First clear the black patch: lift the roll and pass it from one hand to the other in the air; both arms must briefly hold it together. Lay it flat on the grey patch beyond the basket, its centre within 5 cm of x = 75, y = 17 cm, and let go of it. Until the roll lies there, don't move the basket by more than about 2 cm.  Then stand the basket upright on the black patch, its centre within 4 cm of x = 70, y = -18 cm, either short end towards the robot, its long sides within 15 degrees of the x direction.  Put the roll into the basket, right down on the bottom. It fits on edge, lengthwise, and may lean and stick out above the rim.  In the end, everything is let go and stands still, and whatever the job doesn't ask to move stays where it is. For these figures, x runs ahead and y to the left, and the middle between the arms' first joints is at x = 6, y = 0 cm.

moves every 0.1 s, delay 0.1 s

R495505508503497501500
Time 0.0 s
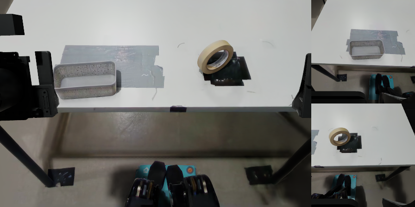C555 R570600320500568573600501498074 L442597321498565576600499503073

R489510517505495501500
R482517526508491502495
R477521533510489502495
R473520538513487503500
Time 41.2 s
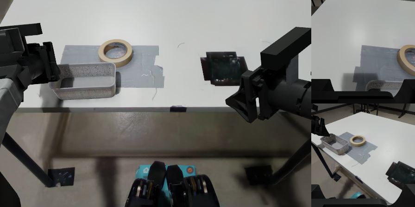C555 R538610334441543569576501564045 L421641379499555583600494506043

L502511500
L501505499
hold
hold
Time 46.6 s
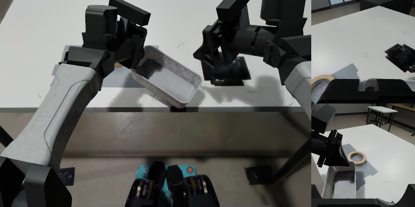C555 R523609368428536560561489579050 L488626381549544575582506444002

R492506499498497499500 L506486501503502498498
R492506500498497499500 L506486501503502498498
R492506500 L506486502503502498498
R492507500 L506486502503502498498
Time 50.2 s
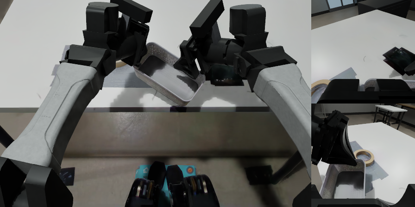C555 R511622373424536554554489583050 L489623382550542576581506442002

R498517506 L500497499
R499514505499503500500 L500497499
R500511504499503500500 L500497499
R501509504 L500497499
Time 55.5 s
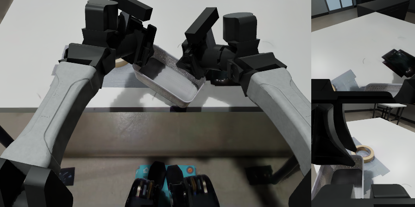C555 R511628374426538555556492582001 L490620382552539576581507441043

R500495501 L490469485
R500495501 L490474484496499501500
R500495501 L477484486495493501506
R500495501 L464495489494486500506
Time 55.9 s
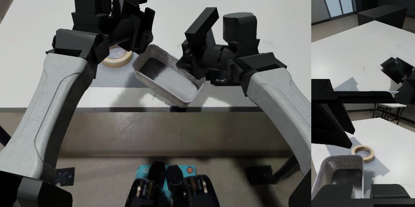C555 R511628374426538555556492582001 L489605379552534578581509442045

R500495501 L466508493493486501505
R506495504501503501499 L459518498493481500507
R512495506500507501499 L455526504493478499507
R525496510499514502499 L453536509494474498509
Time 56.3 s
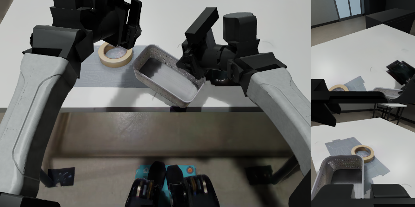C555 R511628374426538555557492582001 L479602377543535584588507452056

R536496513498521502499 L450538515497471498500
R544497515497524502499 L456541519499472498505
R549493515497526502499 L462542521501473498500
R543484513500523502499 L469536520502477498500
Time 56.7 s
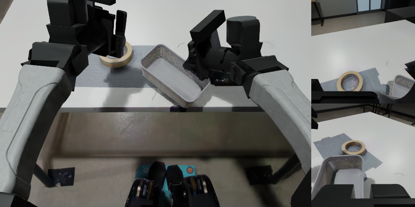C555 R519633378436542564570497571001 L468612381523536590596504474060

R538481510501521503499 L472538520502478498500
R536481508501520503499 L473541521502478498500
R536483508500521502499 L473550522501478498500
R539485508499521502499 L474563523498478498500
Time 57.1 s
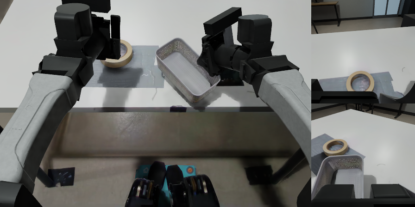C555 R528632381447543573581500558001 L462616385507530595600502492060

R540486508499522502499 L474573523496478498500
R541485508499522502499 L474577521495478498500
R545485509498524502499 L480563513495483499500
R549484510498526502499 L485546507495488500500
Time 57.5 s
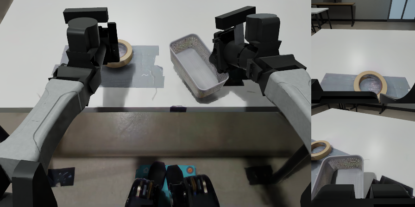C555 R537632383461545580590503543001 L457630392492530595600500508060

R553486512497529502499 L489532502496492500500
R555492513496530503499 L491526502497494501500
R555507514494529503499 L492528501496495501500
R553521514492527502499 L493530500494496501500
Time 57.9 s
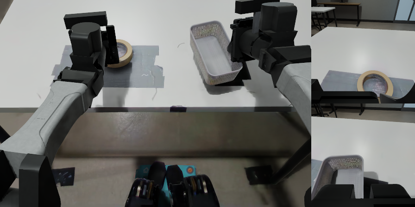C555 R550625388480543588598505520001 L456630392489527596599499512060

R541527508491521501499 L493532499494496501500
R531533505493514501499 L494533498493496501500
R521530503495509501499 L494533498493497501500
R516525503498506500499 L494533498493497501500
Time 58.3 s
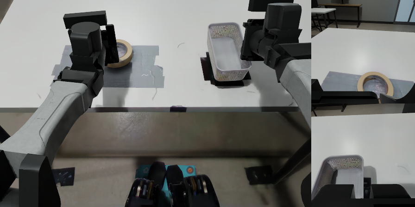C555 R559632390492549587600507505001 L456630393489527596599499512060

R513525504499505500499 L494533498493497501500
R512526503499504500499 L495533498493497501500
R512524503499504500499 L495533498493497501500
R511518503500504500499 L495533498493497501500
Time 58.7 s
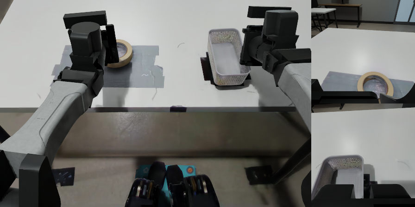C555 R559638391493550586600507504001 L456630393489527596599499512060

R511516503501504500499 L494533498493497501500
R510515503501504500499 L494533498493497501500
R510517502500504500499 L495532498493497501500
R511515502500504500499 L496530499494497501500
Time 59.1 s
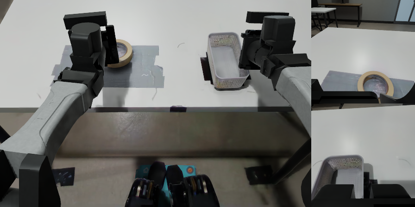C555 R559641391493550586600507504001 L455630392488527595599499512060

R511514502501504500499 L496530499494497501500
R510513501500504500499 L495530499494497501500
R511512501500504500499 L495530499494497501500
R511508501500504500499 L495530499494497501500
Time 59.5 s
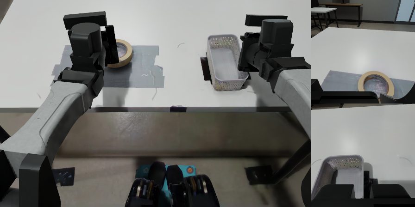C555 R559643391493550586600507504001 L455631392488527595599499513060

R511507501500504500499 L497528499494498501500
R510509500499504500499 L497522499495499501500
R510509500499504500499 L497518499496499501500
R511509500499504500499 L498517499496499501500
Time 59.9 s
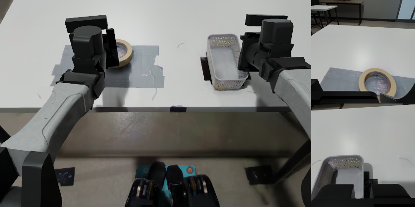C555 R560642391493549587600507504001 L455634393487529595599500514060

R511509500499504500499 L498517499496499501500
R511509500499504500499 L498517499496499501500
R510509500499504500499 L498517499496499501500
R511509500499504500499 L498517499496499501500
R510509500499503499499 L498516498496499501500
R508509500 L498513498497499501500
R507509500 L499508498
R506508500 L499504499
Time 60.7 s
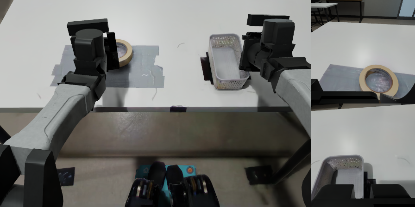C555 R561642391494549587600507503001 L454638392486532594599501515060

R506509500 L499502499
R505508500 L499502499
R505507499
R505505499 L500502499
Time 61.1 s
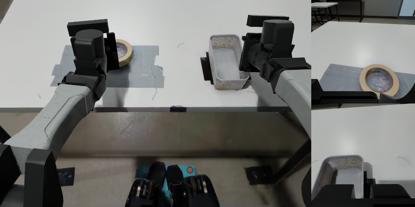C555 R561643391494550587600507502001 L454638392486532594599501515060

R505505499
R505504500
R504503500
R504503500
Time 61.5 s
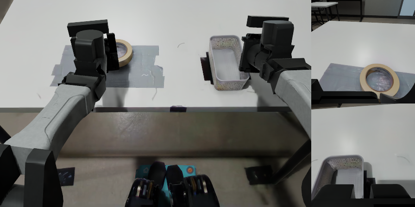C555 R561644391495550586600507502001 L454638392485532594599501515060

R505503500
R504503500
R504503500500501500540 L499501506
R504503500500501500540 L498503512
R504504500500501500540 L497504526
R504505499499501500518 L495503536
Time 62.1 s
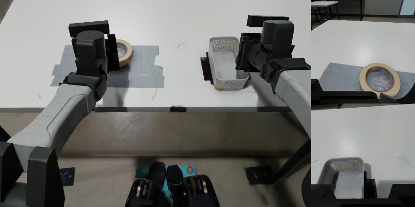C555 R561643392495549587600507502048 L455641395485533593599501515060

R504506498 L493502538
R504506498 L493504534
R504499494 L495507525
R504492491 L498509519
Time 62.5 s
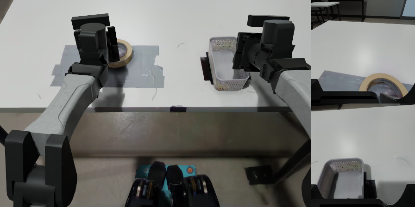C555 R561643392495549587600507502048 L452644407483531594598500518060

R504479484 L500510512498502500500
R504466477 L501508510
R504462477 L501503507
R500451472502501501500 L500501507
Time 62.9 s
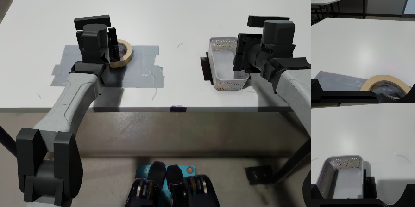C555 R561641389495551586600507502048 L452649410483533593598501518060

R496448468503500502500 L500500508501503500500
R493453466503500503500 L499500509501503500500
R487461462502499504500 L500500507
R482469460501498505500 L500499504
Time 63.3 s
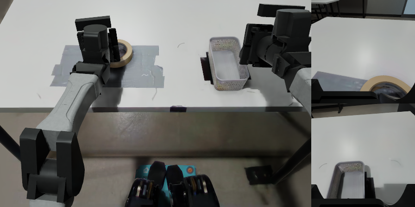C555 R561627382495546589600509501048 L451650412483532593598501517060

R477474457500497506500 L500499502
R480480467500497505500 L500498502
R479477467501497506500 L500499502
R479476465502497506500 L500498502
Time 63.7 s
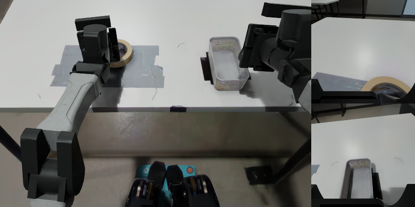C555 R556621373491545589599513504048 L451650412483532593598501517060

R477475460502496506500 L500498502
R479475467503496505500 L500498502
R482474471503497505500 L500498502
R485479475502498505500 L500498502
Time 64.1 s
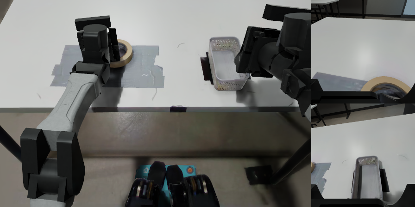C555 R551615365486542590598518507048 L451650412484533593599501517060

R487485475501498504500
R487488476501498504500
R489489478501498503500
R490489481501498503500 L501498500
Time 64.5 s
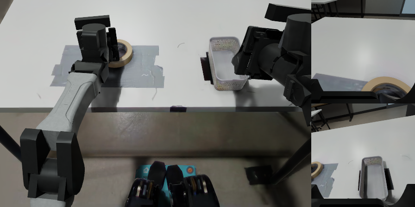C555 R548613360484541590597521508048 L451650412485533593599501515060

R491488484501498502500 L501498500
R492488484501498502500
R492489483
R492490482501498502500
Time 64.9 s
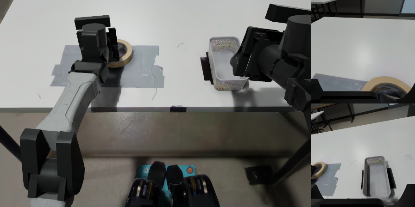C555 R546610358483539590597522509048 L451650412485533593599501515060

R494492484
R495494486
R496494489
R496495490
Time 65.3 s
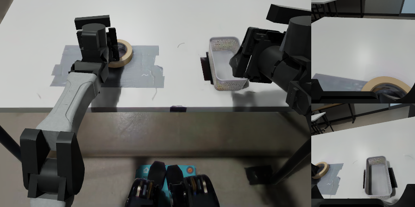C555 R545610357482539590597523509048 L451650412485533593599501515060

R496495490
R496495490
R496495490
R496495490
R497495491
R498497493
R499501496
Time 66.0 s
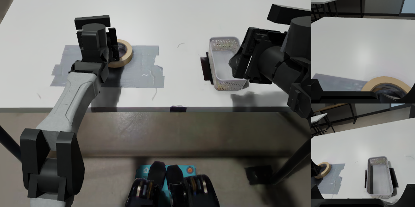C555 R544607355481537591597523511048 L451650412485533593599501515060

R500504498
R500506499
R500506499
R500506499
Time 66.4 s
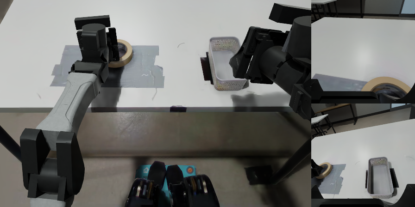C555 R544607354481537591597524511048 L451650413485533593599501515060

R500505500
R500505500
R500504500
R500504500
R500504500
R500504500
R500504500
R500504500
R500504500
R500503500
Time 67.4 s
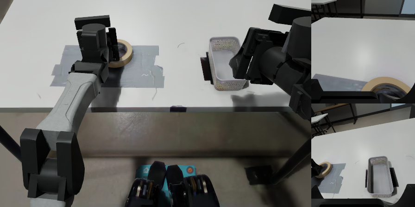C555 R544607354481538591597524511048 L451650413485533593599501515060

R500503500
R500503501
R500502501 L500500500500500500460
R500502501 L500500500500500500460
